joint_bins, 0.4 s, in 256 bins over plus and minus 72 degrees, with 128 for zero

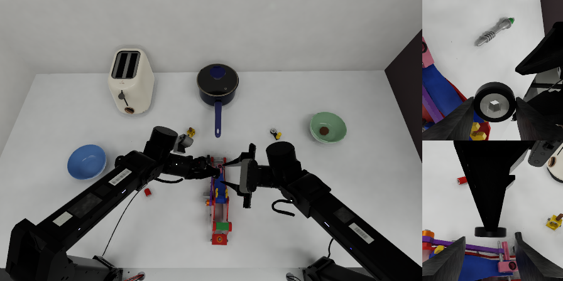R joints 28 75 51 -14 -38 -42, 273 -36 150, 23 84 -49, 97 -14 21, 45. L joints -29 92 63 -21 49 -32, 279 0 140, -1 -87 -50, -25 -48 84, 33. Camera 56 -1 805, 44 1 -90, 0 -100 -1

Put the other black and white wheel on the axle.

131 131 128 132 130 130 132 128 128 128 128 128 128 0
